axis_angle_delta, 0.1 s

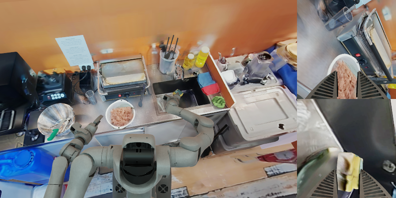R 662 -306 112, 69 -28 -66, 59 -32 75, 48. L 306 286 373, 79 -20 -57, 43 -47 77, 42. Camera -161 -30 1450, 51 -1 -86, 1 -100 2

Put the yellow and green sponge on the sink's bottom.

right position: 0.9 0.3 -1.4; rotation: 0.95 0.16 0.27 0.5; gripper: 4.3
left position: 0.0 0.0 0.0; rotation: 0.27 -0.67 -0.69 0.1; gripper: 4.4
